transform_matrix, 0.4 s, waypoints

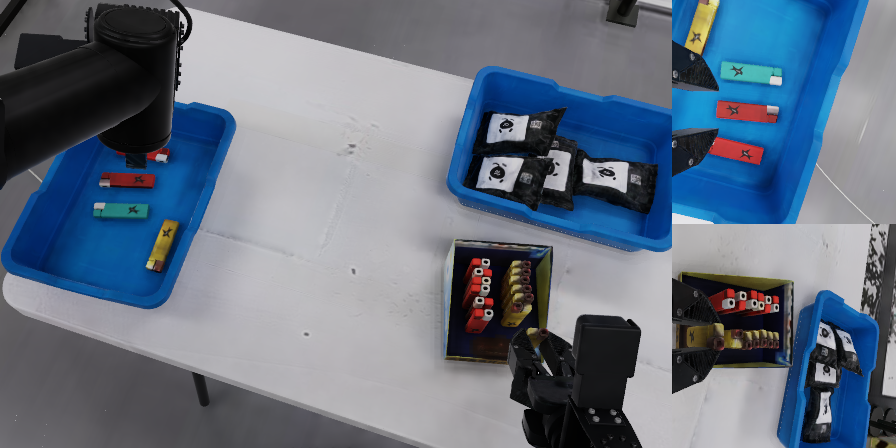R 396 -73 129, 69 19 -70, 26 -97 0, 23. L 507 498 98, -8 24 -97, 93 37 1, 36. Camera 126 82 874, 42 14 -90, 31 -95 0
right matrix: 0.676 0.259 0.690 0.396 0.180 -0.966 0.186 -0.073 0.715 -0.002 -0.699 0.129; gripper: 0.023
left matrix: -0.356 0.931 -0.080 0.507 0.899 0.365 0.240 0.498 0.253 0.013 -0.967 0.098; gripper: 0.036

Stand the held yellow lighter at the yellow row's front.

right matrix: 0.693 0.232 0.683 0.421 0.164 -0.973 0.164 -0.068 0.702 -0.002 -0.712 0.084; gripper: 0.012
left matrix: -0.247 0.965 -0.085 0.505 0.918 0.261 0.298 0.512 0.310 -0.004 -0.951 0.051; gripper: 0.037
